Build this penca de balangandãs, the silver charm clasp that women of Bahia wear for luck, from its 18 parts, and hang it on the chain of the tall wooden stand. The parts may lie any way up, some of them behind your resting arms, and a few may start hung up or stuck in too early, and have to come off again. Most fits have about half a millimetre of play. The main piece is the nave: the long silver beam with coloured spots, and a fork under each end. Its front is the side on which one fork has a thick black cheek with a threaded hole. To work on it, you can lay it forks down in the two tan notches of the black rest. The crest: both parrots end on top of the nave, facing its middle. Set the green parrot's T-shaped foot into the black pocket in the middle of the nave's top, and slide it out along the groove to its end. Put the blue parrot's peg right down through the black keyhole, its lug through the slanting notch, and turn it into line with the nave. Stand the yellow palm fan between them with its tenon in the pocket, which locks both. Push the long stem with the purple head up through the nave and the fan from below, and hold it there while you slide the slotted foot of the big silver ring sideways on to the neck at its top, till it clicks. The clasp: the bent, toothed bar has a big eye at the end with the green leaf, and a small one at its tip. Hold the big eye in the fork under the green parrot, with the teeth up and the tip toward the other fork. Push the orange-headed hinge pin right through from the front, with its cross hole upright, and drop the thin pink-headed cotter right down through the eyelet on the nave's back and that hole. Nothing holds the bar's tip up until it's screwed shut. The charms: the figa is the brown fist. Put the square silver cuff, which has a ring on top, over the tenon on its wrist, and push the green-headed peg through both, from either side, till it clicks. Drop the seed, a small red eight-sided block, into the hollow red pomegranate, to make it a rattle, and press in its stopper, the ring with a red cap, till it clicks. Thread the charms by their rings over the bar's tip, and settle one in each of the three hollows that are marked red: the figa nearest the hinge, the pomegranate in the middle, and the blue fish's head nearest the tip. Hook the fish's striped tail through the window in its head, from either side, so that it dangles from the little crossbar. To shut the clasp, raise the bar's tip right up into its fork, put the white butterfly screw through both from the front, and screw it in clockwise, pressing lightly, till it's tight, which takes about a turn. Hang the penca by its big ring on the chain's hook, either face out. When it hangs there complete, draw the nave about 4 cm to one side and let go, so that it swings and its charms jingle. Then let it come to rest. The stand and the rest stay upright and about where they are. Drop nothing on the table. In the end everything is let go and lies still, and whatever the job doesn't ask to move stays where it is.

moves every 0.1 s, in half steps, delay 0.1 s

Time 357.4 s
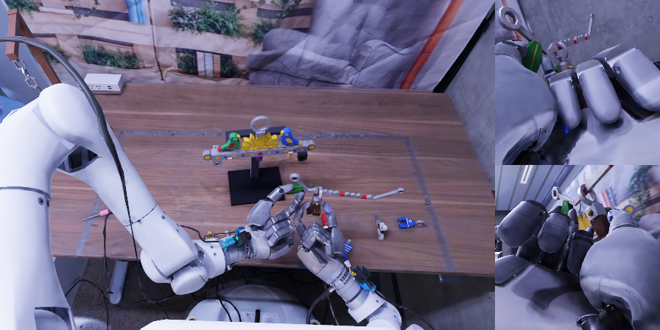C555 R540667338506435576600499492031e586655211 L527653341563434540575565490022e433582325

R495508432 Le510496502
R498506448 Le510496502
R501504478 L472510495500496498490
R502498496 L442518493500488498490
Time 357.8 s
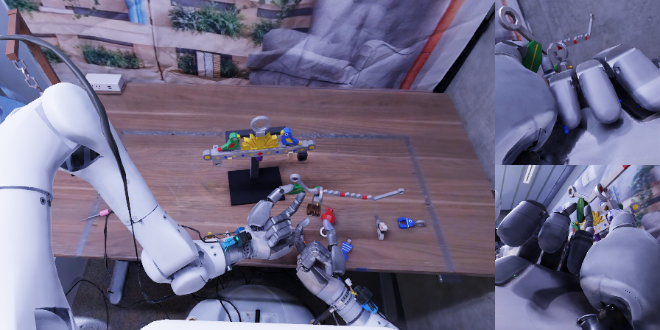C555 R539668328505435576600499492031e585653204 L526653341562433540576565491022e433583325

L431528487498486500490
L431528485496486500490
L429528485498486498490
L433526485498488500490e447540480
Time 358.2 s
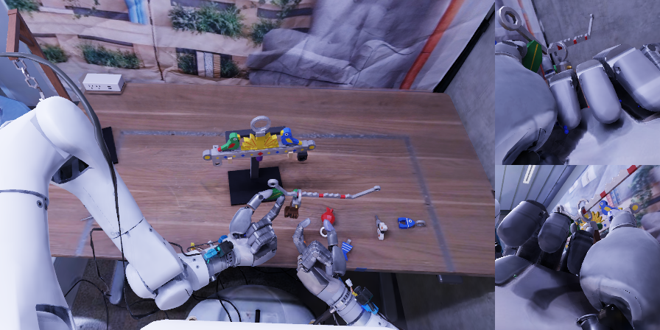C555 R540668328506435576600499492031e585653204 L514656339558432545577564498022e427588323

R502498502501498486500 L431530485496488500490e443536477
R502496504503496476500 L425528489496484500490
R506494504503496474500 L429528487498486500490
R504494504505496474500 L431526485498488500490
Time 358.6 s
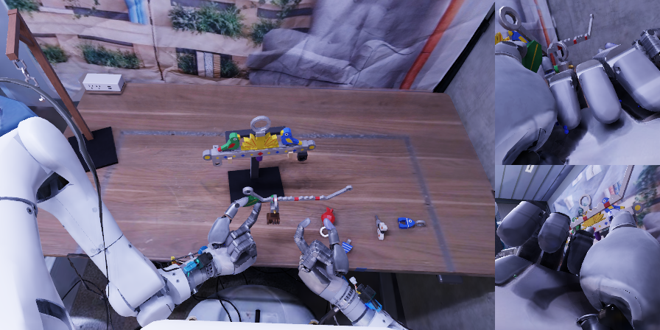C555 R540667329498434575599489493031e587651203 L501660337553432550577563504022e418594320

R504494504505496470500 L427528485498488502490
R506494506503496472500 L431526487498488502490e453520470
R506490504505496470500 L460516492498492502490e463514476
R504490506506496464500 L482510499498494502490
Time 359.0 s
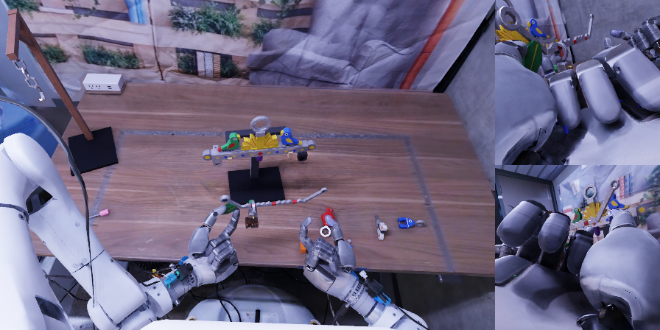C555 R540666329482434573595470496031e591648202 L489664335550432554577564509022e411598316

R506488506508498460505
R508488506510498459505
R506488506510498459500
R506488508510500459500
